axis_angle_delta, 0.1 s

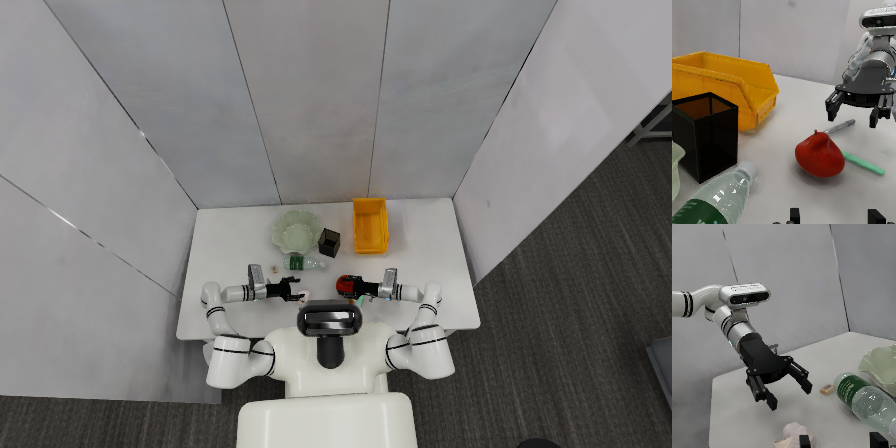R 288 -50 123, 23 94 -25, 94 -29 -21, 52. L 296 125 97, 19 -87 -45, -96 -26 11, 59. Camera -120 -20 1400, 47 -1 -88, -4 -100 -1

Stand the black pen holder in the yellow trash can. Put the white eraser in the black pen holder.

right position: 2.5 0.5 0.2; rotation: -1.00 0.04 -0.08 5.7; gripper: 4.7
left position: 1.6 2.5 -0.5; rotation: 0.99 0.16 0.01 7.8; gripper: 5.4
